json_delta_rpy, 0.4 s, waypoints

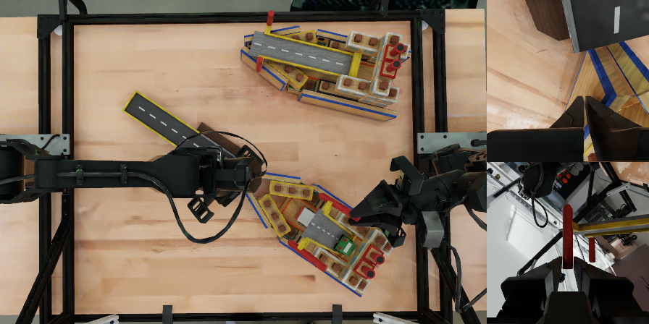R -83 -185 284, -26 96 6, -70 -14 -70, 13. L -52 11 76, -23 -36 -91, 70 -70 10, 0. Camera -3 -2 851, 2 0 -100, -1 -100 0

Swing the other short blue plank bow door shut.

{"right": {"position": {"x": 2.5, "y": 3.6, "z": -1.3}, "rotation": {"roll": -1.1, "pitch": 0.9, "yaw": 0.0}, "grip": 0.00}, "left": {"position": {"x": -2.0, "y": 6.5, "z": 3.3}, "rotation": {"roll": 0.0, "pitch": -0.1, "yaw": -0.6}}}
